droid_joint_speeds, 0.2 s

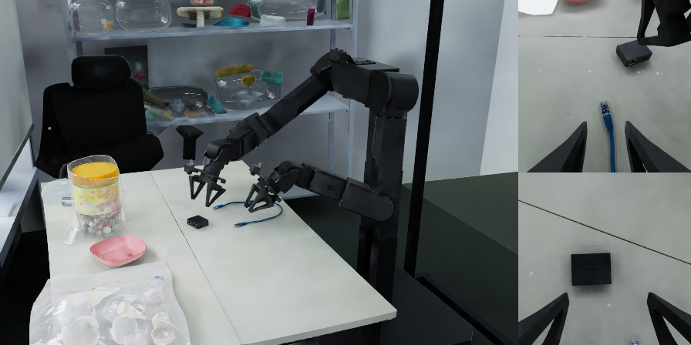R joints -55 3 63 -63 -46 -29 67, 588 27 73, 42 15 -89, 36 -93 1, 78. L joints 8 -6 -28 105 -1 29 -58, 450 116 64, 80 0 -60, 0 -100 1, 38. Camera 993 1686 787, -32 -88 -34, -94 34 0

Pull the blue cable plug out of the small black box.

[0.08, 0.20, 0.00, -0.45, 0.07, -0.12, 0.01, 0.20, -0.07, -0.05, 0.00, 0.16, -0.05, 0.01, 0.06, 0.62]
